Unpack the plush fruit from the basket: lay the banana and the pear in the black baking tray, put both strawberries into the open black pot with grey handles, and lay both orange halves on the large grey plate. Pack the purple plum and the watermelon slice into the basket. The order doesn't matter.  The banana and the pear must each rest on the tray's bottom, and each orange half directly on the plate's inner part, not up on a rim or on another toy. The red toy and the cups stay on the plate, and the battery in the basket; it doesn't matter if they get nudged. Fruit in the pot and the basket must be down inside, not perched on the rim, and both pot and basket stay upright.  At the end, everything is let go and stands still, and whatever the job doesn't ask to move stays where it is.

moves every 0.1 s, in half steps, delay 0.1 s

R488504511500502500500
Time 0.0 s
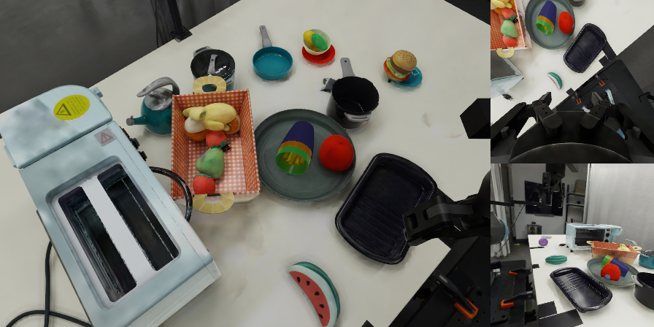C563 R562595272499600500600501500085

R476510521502506501500
R446522547504514499500
R424530565507520498500
R401540582509530499500
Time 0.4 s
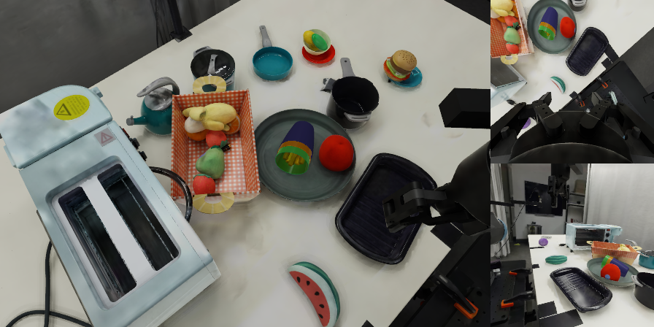C563 R556597278499600502600501495085

R395542588511536500500
R389546595515544501500
R390546595516546501500
R390546595518550504500
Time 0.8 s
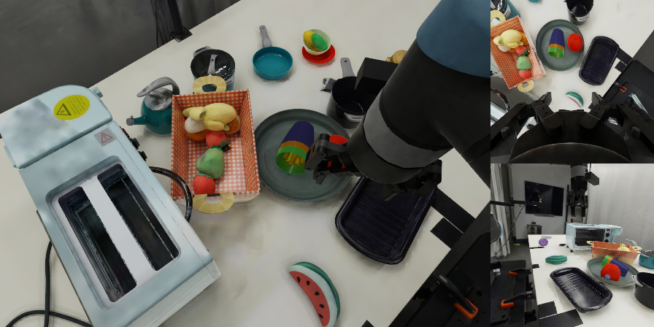C563 R536604295501599510596502471085

R391544593518550504500
R389546595517552506500
R389546593517550506500
R389546595518550508500
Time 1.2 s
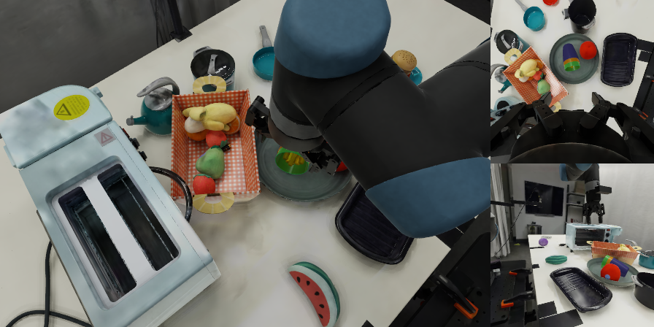C563 R516612313502598522581511443085

R389546593518548508500
R389548595516544510500
R389548593515540512500
R398546585512532508500
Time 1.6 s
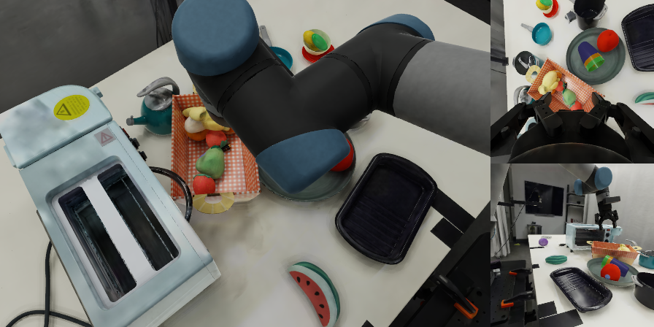C563 R496620331504595532560523423085

R407542578510526508500
R432532557507516505500
R451526538503510503500
R478516514
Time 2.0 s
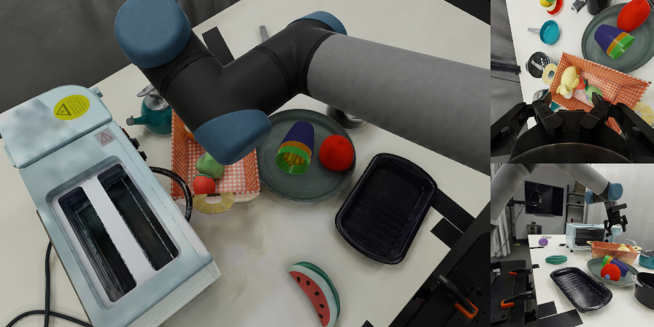C563 R480626345505593537546531417085

R490510505
R499506496
R499504497
R501506496
R501506496
R501506496
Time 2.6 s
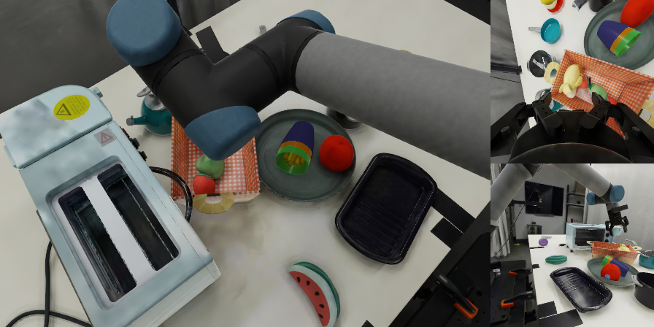C563 R478627346505593537545531416085

hold
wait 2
R502516505
R505530510
R513564524
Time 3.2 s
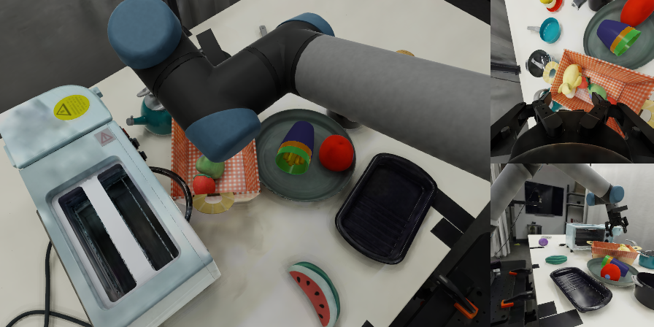C563 R478628346505593537545531416085

R518590534
R520600539
R517590536502500501500
R514566526
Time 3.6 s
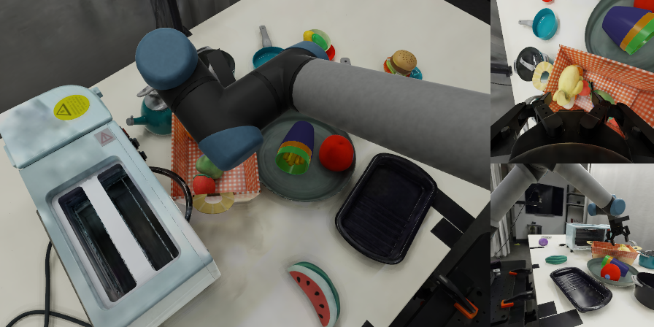C563 R480643351505593537545531416085

R510548520
R507534515
R505532515
R504518512
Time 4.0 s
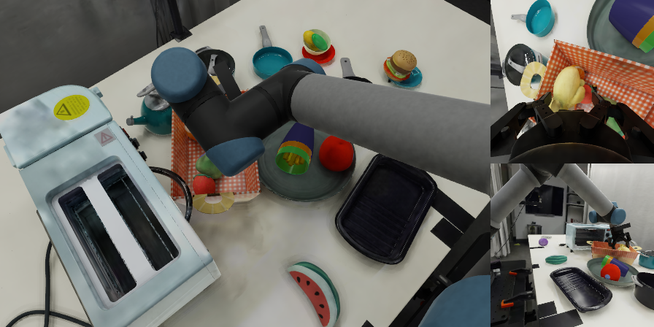C563 R482652354505592538545532417085

R504508508
R502500505
R502500505
R502500505
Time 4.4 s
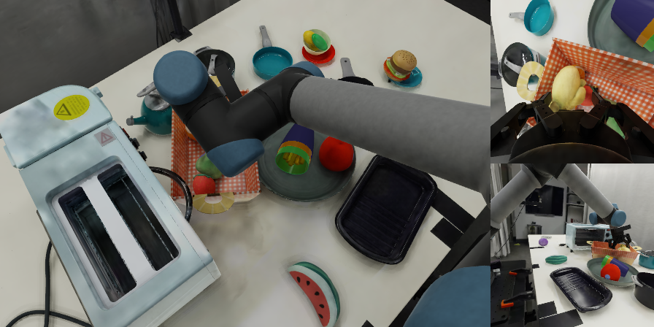C563 R482654355505592538545532417085

R502500505
R503500503
hold
hold
hold
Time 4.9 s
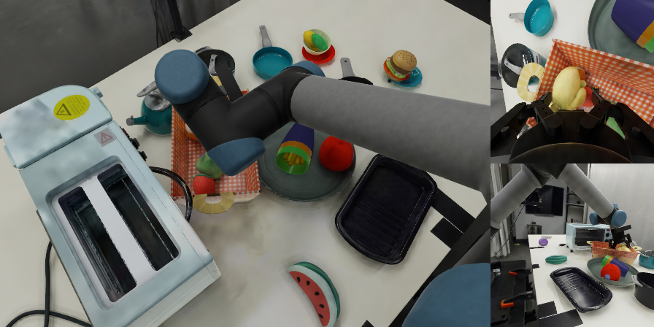C563 R482654356505593538545532416085

hold
R496496505500502500460
R492492512500502500460
R494494511500502500460
R499498504500500500460
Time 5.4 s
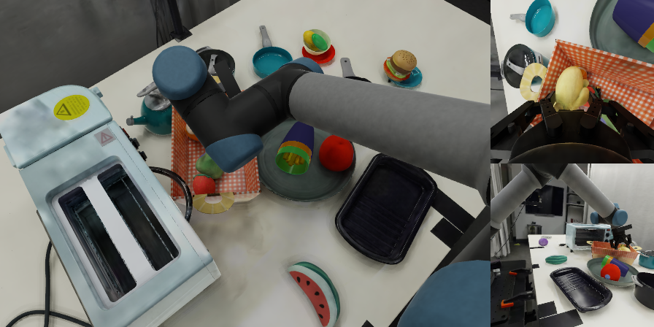C563 R481653357505593538544532416062

R501500498500500500460
R500500500500500500460
R500498500500500500460
hold
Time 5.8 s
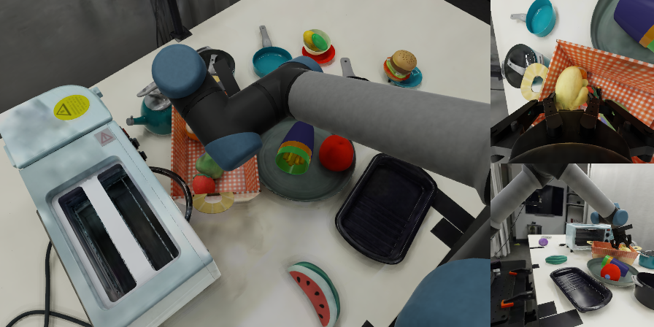C563 R481653357505593537544532416057

R502490488
R505482479
R503452467
R497426465
R518410455500494500490
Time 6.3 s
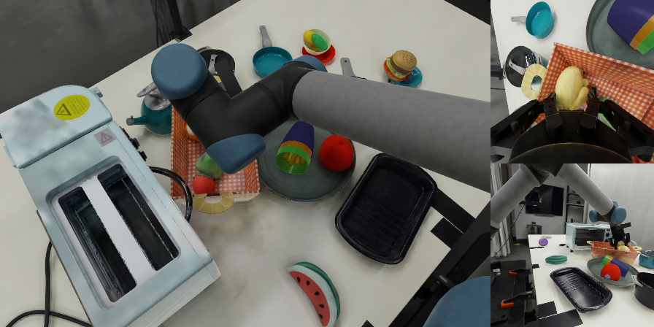C563 R482648353505593537544531416057

R539414448500488500490
R581422439498478499490
R603430436497472501490
R625444438496466501490
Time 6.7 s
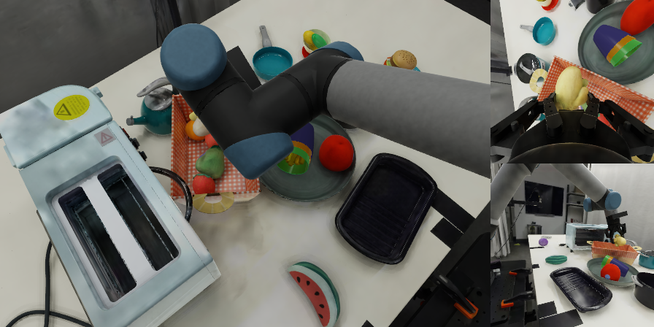C563 R491635344502593536552530420057

R627454439497462501490
R631470440498458499490
R634480439499456502490
R633496441499456502490
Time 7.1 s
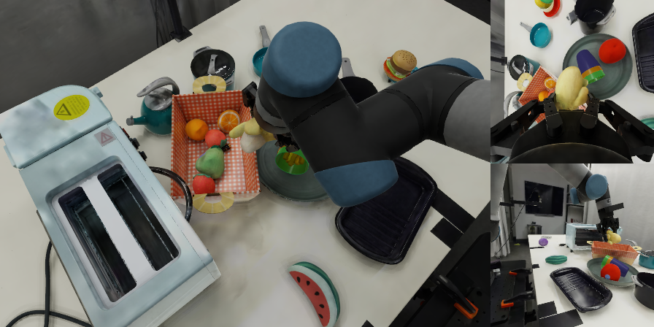C563 R515628332494594533570528434057

R633504441501456503490
R631516440504456501490
R631520440504456501490
R631530440503460503490
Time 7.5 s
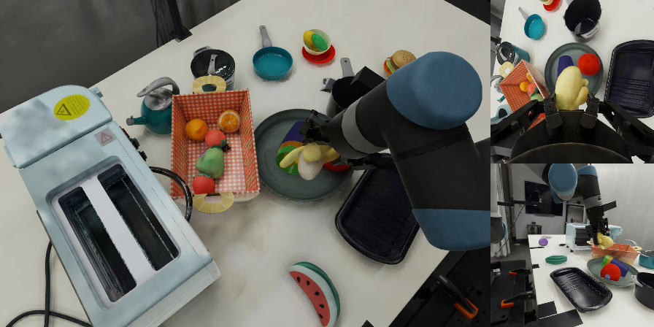C563 R540630321484594530585529457056

R629534441505462504490
R618536448505470504490
R608534453506474502490
R578526466504484501490
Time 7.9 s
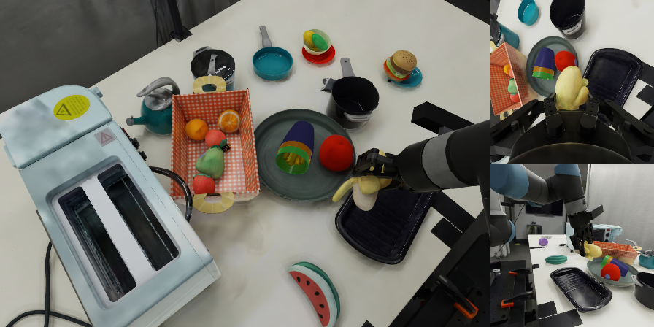C563 R563637310475593527592531478056

R553518474502490501490
R523508489
R510502495
hold
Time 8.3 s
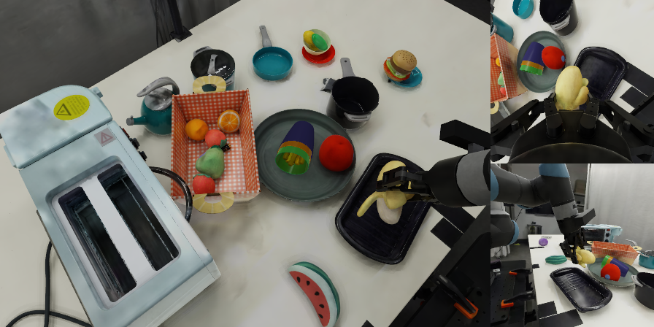C563 R572640306473593527593532484056

hold
R498518499
R500536500
R501568498
R499586497
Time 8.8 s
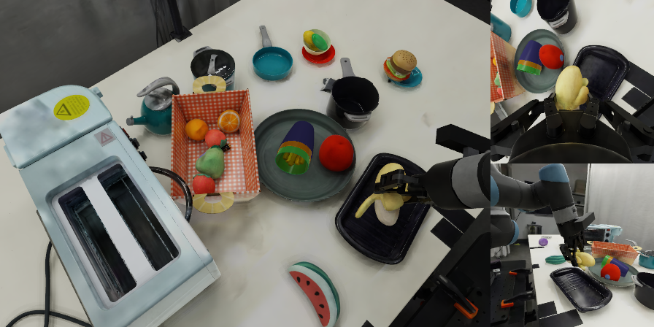C563 R572645306473592527593532484055

R499580497
R498558499
R501538498
R499534497
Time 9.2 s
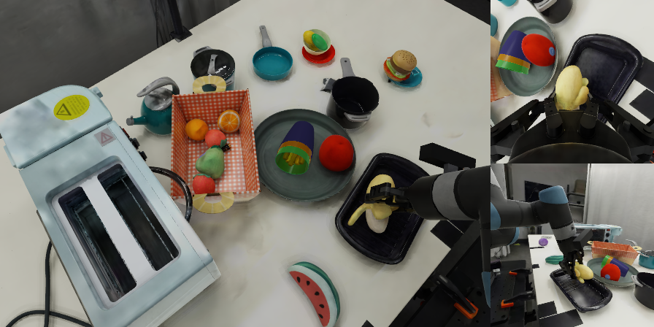C563 R572657306473592527593532484055

R499520497
R498510499
hold
hold
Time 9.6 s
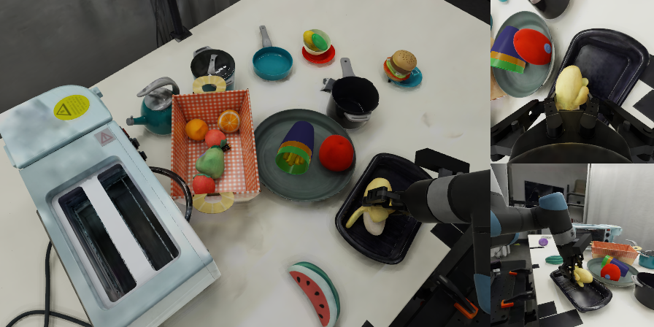C563 R572661306473592527593532484055

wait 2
R501500498500498500523
R501500498500498500523
R500500500500498500523
R500498500500500500516
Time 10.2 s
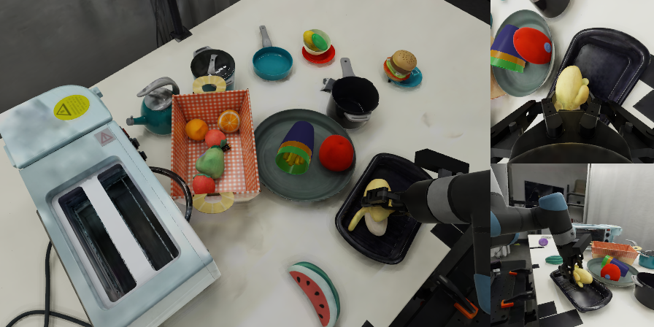C563 R572661306473592527593532484069

hold
hold
hold
hold
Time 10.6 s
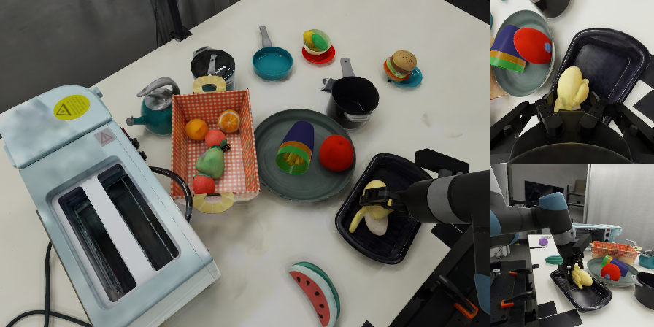C563 R572661306473592527593532484078

R503488497
R506476494
R510452491
R513436488
R482426502501502498500
